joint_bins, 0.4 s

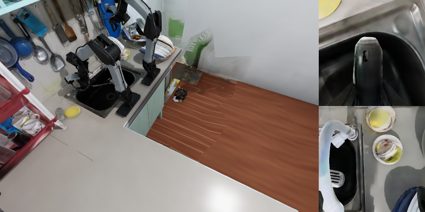R joints -13 79 101 -87 -5 -11, 269 -202 453, 44 -1 -90, -1 -100 0, 98. L joints 1 94 60 -43 -19 -65, 328 214 212, 22 33 -92, 92 -39 8, 25. Camera -467 617 962, 27 -53 -80, -89 -46 0

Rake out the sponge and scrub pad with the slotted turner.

128 128 128 128 128 128 255 121 154 117 169 124 133 0
